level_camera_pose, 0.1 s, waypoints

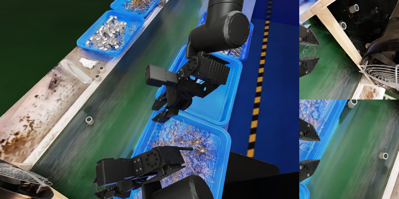R 22 501 250, -46 89 -3, -3 2 100, 39. L -146 531 22, -75 63 -20, -26 0 97, 27. Camera 596, 0 85 52, 100 0 0
R506625313454589497497502600039 L463633255425563480474500597027

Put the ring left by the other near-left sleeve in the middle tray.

R496625298463593502513503599040 L478628256423564498497500600017
